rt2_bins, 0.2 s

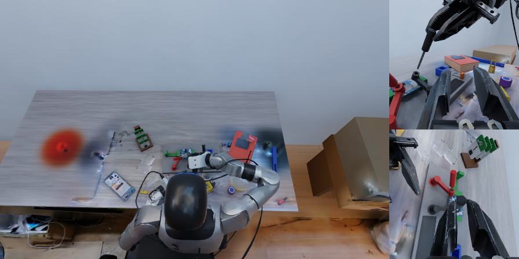R 267 16 157, 31 75 -59, 84 8 54, 11. L 203 30 109, 58 -79 20, -81 -59 4, 26. Camera -99 -28 1049, 50 3 -87, 2 -100 -2

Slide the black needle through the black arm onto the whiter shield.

0 129 128 126 128 128 128 255 128 128 128 128 128 128 170
